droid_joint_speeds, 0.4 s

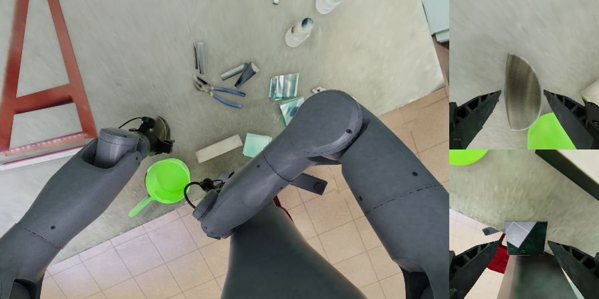R joints -43 -85 -30 -97 136 6 -71, 71 61 13, -12 -5 -99, 44 -90 -1, 82. L joints 19 -47 33 -89 -94 42 12, 310 187 17, -5 -6 -100, -67 -74 8, 79. Camera 318 -56 756, -17 9 -98, -44 -90 0

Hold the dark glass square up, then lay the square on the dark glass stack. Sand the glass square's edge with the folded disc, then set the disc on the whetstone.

[0.00, 0.00, 0.00, 0.00, 0.00, 0.01, 0.00, 0.33, 0.00, 0.00, 0.00, 0.00, 0.00, 0.00, 0.00, 0.49]
